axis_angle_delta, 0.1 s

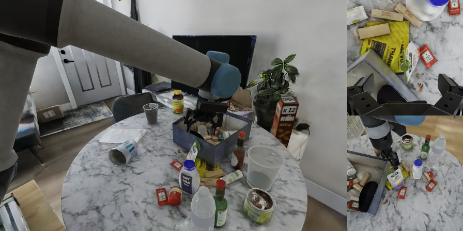R 639 -125 178, -12 13 -98, -67 72 18, 85. Camera 150 -422 551, 67 59 -46, 64 -77 -5

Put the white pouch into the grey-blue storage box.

position: -0.5 0.3 -2.0; rotation: -0.22 -0.97 0.05 0.5; gripper: 4.6
